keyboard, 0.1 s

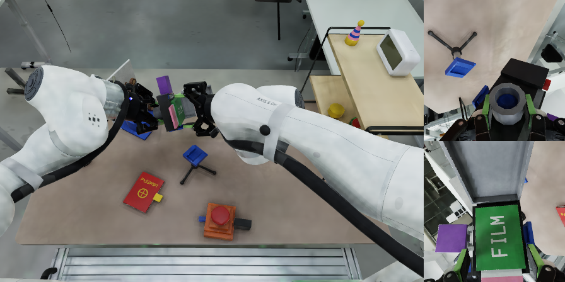R -77 591 474, -77 53 36, 23 76 -61, 82. L -141 618 483, 53 76 39, -19 -34 92, 47. Camera 879, 1 85 53, 100 -2 0

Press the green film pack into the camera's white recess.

R> d6 r4 s3 L> x40
